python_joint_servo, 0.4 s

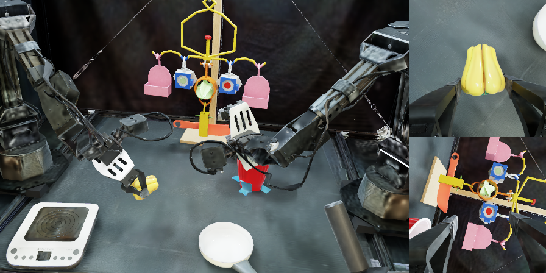R joints 30 9 29 -83 82 26, 9 -61 213, 83 53 -19, 4 29 96, 62. L joints -39 3 32 45 54 -114, -131 118 104, 35 -48 -81, -71 -70 11, 49. Camera -808 -98 618, 88 9 -47, 12 -99 4
right.servo_j([0.523, 0.166, 0.507, -1.446, 1.429, 0.457])
right.gripper.move(0.062)
left.servo_j([-0.688, 0.048, 0.553, 0.786, 0.944, -1.984])
left.gripper.move(0.049)

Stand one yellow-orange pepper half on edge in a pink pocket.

right.servo_j([0.613, 0.205, 0.399, -1.399, 1.318, 0.312])
right.gripper.move(0.063)
left.servo_j([-0.547, -0.086, 0.679, 1.007, 0.739, -1.890])
left.gripper.move(0.008)
